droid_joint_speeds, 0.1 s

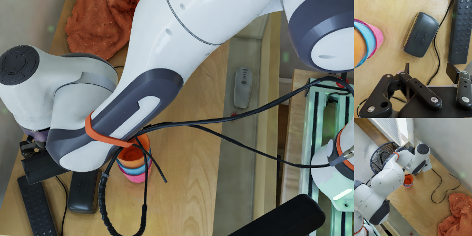R joints 2 24 10 -115 -3 140 70, 595 119 106, 1 3 -100, 85 53 2, 73. Camera 298 394 967, 9 -43 -90, -98 -21 0

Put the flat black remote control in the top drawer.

[0.26, 0.42, 0.03, 0.57, -0.07, -0.13, 0.13, 0.17]
